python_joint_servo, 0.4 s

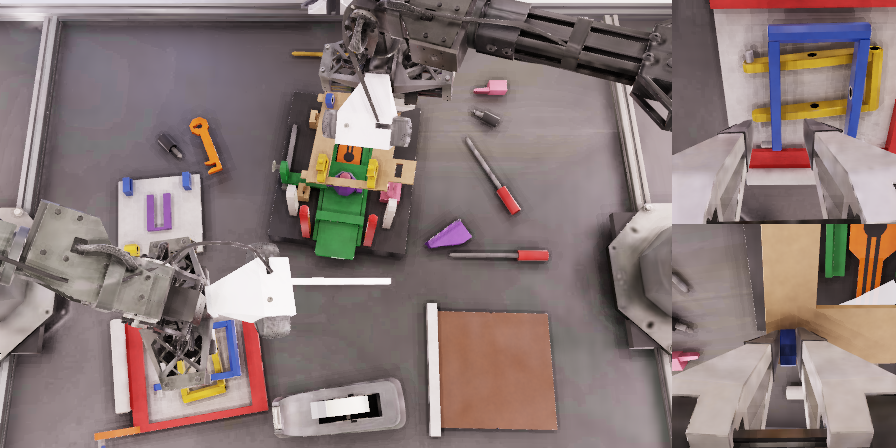R joints -25 26 -13 -5 88 -104, 208 -68 128, -1 -19 -98, 19 96 -19, 8. L joints -12 -3 31 1 65 -22, -63 166 104, 2 4 -100, -99 -15 -2, 27. Camera -161 14 798, 30 -2 -96, -1 -100 1
right.servo_j([-0.444, 0.455, -0.235, -0.087, 1.531, -1.808])
right.gripper.move(0.008)
left.servo_j([-0.216, -0.054, 0.538, 0.016, 1.131, -0.378])
left.gripper.move(0.027)

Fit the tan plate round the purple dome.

right.servo_j([-0.450, 0.471, -0.225, -0.089, 1.511, -1.854])
right.gripper.move(0.000)
left.servo_j([-0.214, -0.046, 0.537, 0.019, 1.136, -0.380])
left.gripper.move(0.026)
